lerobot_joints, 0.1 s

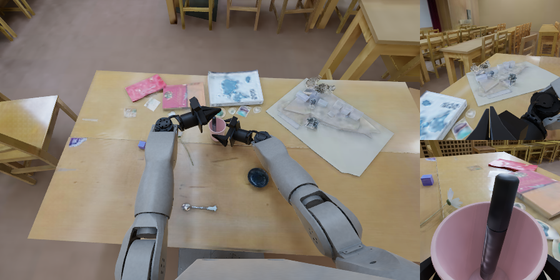R joints -22 -5 23 38 -3 24 47, 641 26 71, 42 88 -22, 90 -43 0, 74. L joints 10 1 0 -71 -1 -12 69, 620 31 248, 37 -93 0, -93 -37 -5, 1. Torso joints -132. Base. Head 0 63. Camera 162 58 902, 45 1 -89, 0 -100 -1
{"right_j1.pos": -22.3, "right_j2.pos": -4.6, "right_j3.pos": 22.9, "right_j4.pos": 37.5, "right_j5.pos": -3.2, "right_j6.pos": 24.4, "right_j7.pos": 47.3, "right_grip.pos": 83, "left_j1.pos": 10.0, "left_j2.pos": 0.5, "left_j3.pos": 0.5, "left_j4.pos": -70.8, "left_j5.pos": -0.6, "left_j6.pos": -11.9, "left_j7.pos": 68.8, "left_grip.pos": 1, "t1.pos": -131.8, "forward.pos": 0.0, "left.pos": 0.0, "turn_left.pos": 0.0, "pan.pos": 0.0, "tilt.pos": 62.9}

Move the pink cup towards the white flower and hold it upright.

{"right_j1.pos": -22.3, "right_j2.pos": -4.6, "right_j3.pos": 22.9, "right_j4.pos": 37.5, "right_j5.pos": -3.2, "right_j6.pos": 24.4, "right_j7.pos": 47.3, "right_grip.pos": 60, "left_j1.pos": 8.3, "left_j2.pos": 1.6, "left_j3.pos": -1.1, "left_j4.pos": -74.2, "left_j5.pos": -3.9, "left_j6.pos": -8.1, "left_j7.pos": 68.4, "left_grip.pos": 17, "t1.pos": -131.8, "forward.pos": 0.0, "left.pos": 0.0, "turn_left.pos": 0.0, "pan.pos": 0.0, "tilt.pos": 62.9}
